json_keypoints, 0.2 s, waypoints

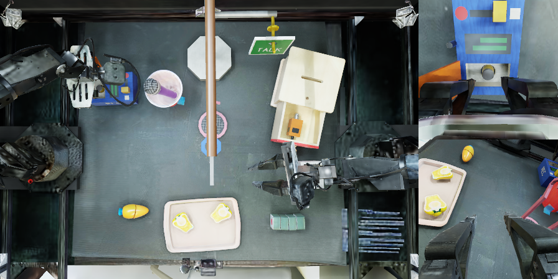R -45 -115 151, -11 92 -38, 94 22 27, 33. L 200 315 82, 0 0 -100, -100 -5 0, 31. Camera 19 -3 861, 4 0 -100, 0 -100 0
{"right": {"points": [-31.7, -225.5, 196.0, -69.6, -121.0, 143.8, -20.4, -109.3, 158.0]}, "left": {"points": [199.3, 315.1, 201.9, 173.9, 313.6, 81.9, 225.1, 315.9, 82.0]}}

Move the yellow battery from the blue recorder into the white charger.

{"right": {"points": [-40.0, -185.8, 182.4, -77.1, -71.1, 155.8, -20.1, -65.6, 162.9]}, "left": {"points": [199.1, 313.7, 195.2, 172.4, 314.4, 75.4, 223.8, 316.9, 75.0]}}
